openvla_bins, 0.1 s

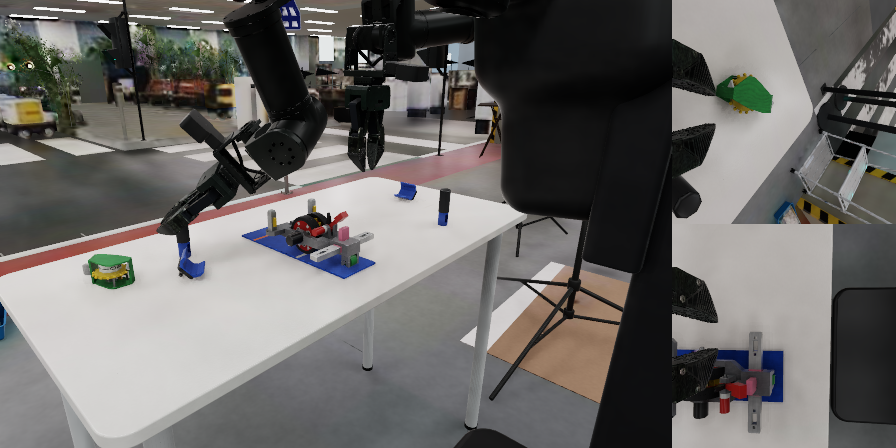R 64 -122 945, 0 94 34, -68 25 -70, 27. L -329 6 860, -80 56 22, -8 -47 88, 29. Camera 403, 0 -94 -34

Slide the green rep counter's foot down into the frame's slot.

128 128 128 128 128 128 73 128 132 127 125 127 129 80
